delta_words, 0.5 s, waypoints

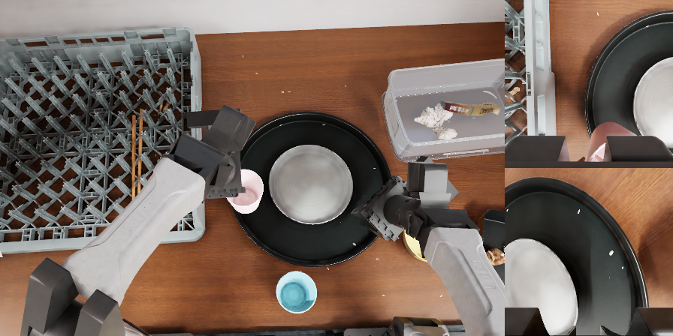R 206 837 215, -20 88 43, 67 44 -60, 26. L -63 773 248, 4 94 33, 100 -5 4, 5. Camera 902, -2 93 36, 100 2 0

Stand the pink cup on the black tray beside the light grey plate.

R right 50 up 36 near 36 tipnear 2 cw 8 tipright 8 close 1 L right 12 down 12 away 39 tipleft 1 close 5
